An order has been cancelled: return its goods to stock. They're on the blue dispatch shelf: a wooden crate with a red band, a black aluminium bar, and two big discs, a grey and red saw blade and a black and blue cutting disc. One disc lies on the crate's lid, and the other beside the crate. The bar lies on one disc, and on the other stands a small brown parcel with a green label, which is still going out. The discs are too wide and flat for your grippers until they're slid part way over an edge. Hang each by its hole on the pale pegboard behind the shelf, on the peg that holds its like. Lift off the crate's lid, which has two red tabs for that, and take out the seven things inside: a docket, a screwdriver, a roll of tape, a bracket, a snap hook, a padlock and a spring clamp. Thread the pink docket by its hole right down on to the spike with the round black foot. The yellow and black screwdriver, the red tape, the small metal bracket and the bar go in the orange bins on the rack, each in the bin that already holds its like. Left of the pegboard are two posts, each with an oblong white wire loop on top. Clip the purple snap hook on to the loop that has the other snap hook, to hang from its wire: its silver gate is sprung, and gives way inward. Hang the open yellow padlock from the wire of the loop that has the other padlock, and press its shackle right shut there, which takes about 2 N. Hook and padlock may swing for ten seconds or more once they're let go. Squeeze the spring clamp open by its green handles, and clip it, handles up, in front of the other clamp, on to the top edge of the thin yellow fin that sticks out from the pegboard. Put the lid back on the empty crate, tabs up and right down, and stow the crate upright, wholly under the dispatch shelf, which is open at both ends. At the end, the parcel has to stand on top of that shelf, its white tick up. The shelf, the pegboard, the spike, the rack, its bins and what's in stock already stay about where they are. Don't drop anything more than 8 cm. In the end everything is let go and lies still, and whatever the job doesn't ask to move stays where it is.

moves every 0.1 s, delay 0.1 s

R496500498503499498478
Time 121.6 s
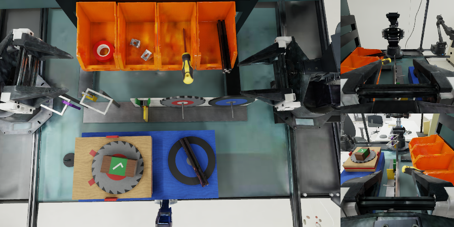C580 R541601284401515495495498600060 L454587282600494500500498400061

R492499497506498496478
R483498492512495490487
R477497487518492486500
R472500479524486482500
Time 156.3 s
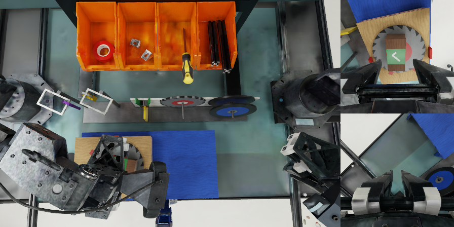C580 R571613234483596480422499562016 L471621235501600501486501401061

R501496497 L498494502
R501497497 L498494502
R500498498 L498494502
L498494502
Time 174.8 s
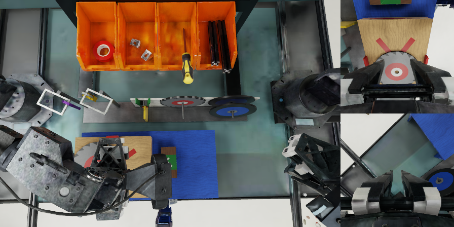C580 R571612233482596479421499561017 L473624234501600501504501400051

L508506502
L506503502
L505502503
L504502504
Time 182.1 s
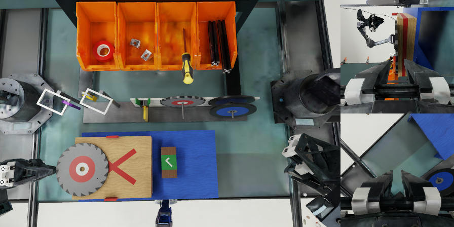C580 R571612233482596479421499561017 L425639232600500501500600500027

L503500503
L502500503
L502499501
hold
hold
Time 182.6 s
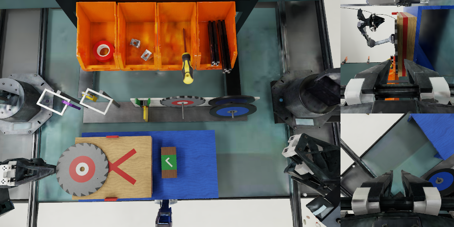C580 R571612233482596479421499561017 L426639233600500501500600501027

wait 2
L499500500
hold
L497500498499500500500
L496500496
L503500497
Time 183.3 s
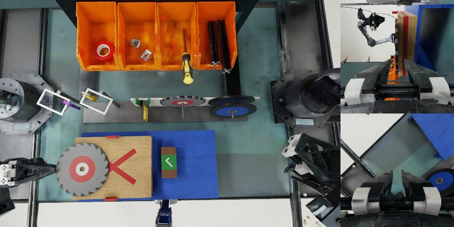C580 R571612233482596479421499561017 L426639233600499502501600501027

L510500498
L515500499
L517500501
L513500500
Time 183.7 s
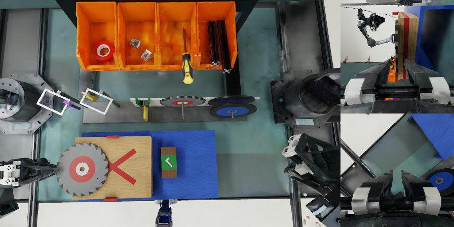C580 R571612233482596479421499561017 L430639233600499502501600501027

L508500499
L504500499
hold
hold
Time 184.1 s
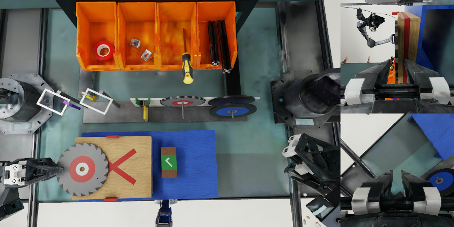C580 R571612233482596479421499561017 L432639233600499502501600500027

hold
hold
hold
hold
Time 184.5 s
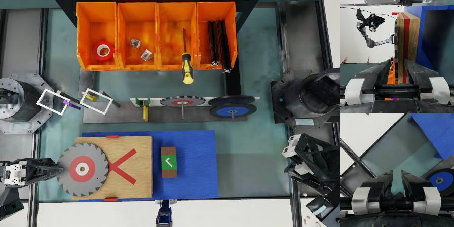C580 R571612233482596479421499561017 L432639233600499502501600500027

L500500499500500500473
L500499499500500500473
L500499500500500500487
hold
